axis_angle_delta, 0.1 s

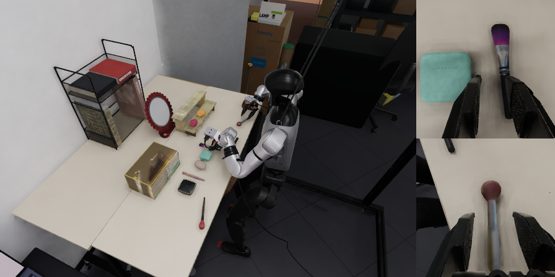R 199 -245 42, 32 69 -65, 91 -42 0, 41. L 295 47 32, 57 -11 -82, -6 -99 9, 26. Camera -14 859 974, 26 -65 -71, -93 -37 0

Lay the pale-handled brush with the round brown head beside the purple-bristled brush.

right position: -0.1 0.2 -1.5; rotation: -0.75 0.37 0.55 1.2; gripper: 4.0
left position: 1.5 2.7 2.3; rotation: 0.01 -0.44 -0.90 9.1; gripper: 2.6
